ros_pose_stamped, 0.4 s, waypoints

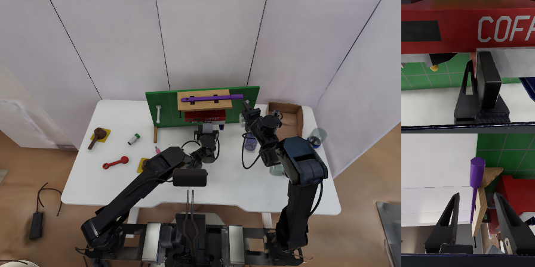R 460 -188 264, 93 37 -7, -6 -4 -100, 46. L 486 -33 129, 100 9 -2, 9 -100 -3, 4. Camera -170 -31 992, 57 2 -82, 3 -100 0
right_pose: {position: {x: 0.4600, y: -0.1881, z: 0.2636}, orientation: {x: -0.611, y: 0.404, z: -0.387, w: 0.561}}
right_gripper: {position: 0.0460}
left_pose: {position: {x: 0.4855, y: -0.0327, z: 0.1288}, orientation: {x: -0.712, y: -0.020, z: -0.700, w: 0.044}}
left_gripper: {position: 0.0040}

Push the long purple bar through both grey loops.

right_pose: {position: {x: 0.4683, y: -0.1846, z: 0.2587}, orientation: {x: -0.583, y: 0.398, z: -0.405, w: 0.581}}
right_gripper: {position: 0.0472}
left_pose: {position: {x: 0.4882, y: -0.0323, z: 0.1260}, orientation: {x: -0.713, y: -0.032, z: -0.700, w: 0.044}}
left_gripper: {position: 0.0000}
